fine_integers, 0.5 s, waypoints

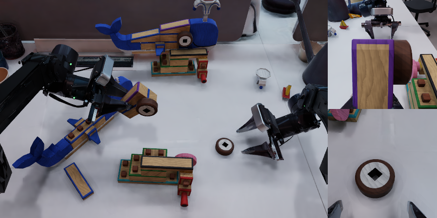R 457 -229 35, -4 85 -52, 100 6 2, 65. L 472 87 183, -2 -96 -29, -100 4 -4, 31. Camera 6 2 707, 64 0 -77, 1 -100 1
45676,-22872,3471,-15373,-16591,-8801,6494,47181,8719,18262,13764,-14705,10661,3123

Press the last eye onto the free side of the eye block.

45454,-22225,3627,-15296,-16284,-8854,6592,47191,8722,18289,13782,-14699,10626,1862
